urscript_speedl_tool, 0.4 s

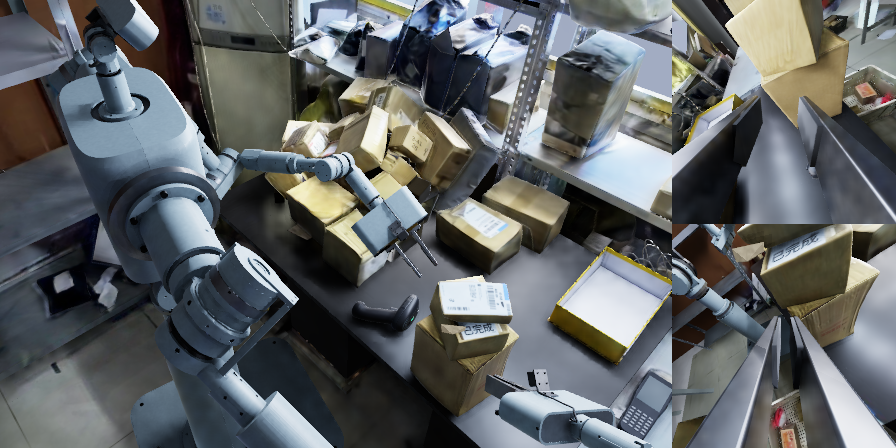R 283 836 479, -43 56 71, 89 38 24, 8. L 203 876 796, 60 46 -66, -79 45 -41, 36. Camera 1089, 0 68 73, 100 0 0

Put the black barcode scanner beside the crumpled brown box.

speedl(in_tool([-0.010, -0.021, -0.012, 0.02, 0.01, -0.02]), a=5) # right
rq_move(236) # right
speedl(in_tool([-0.129, 0.215, -0.069, 0.37, -0.40, -1.15]), a=5) # left
rq_move(129) # left
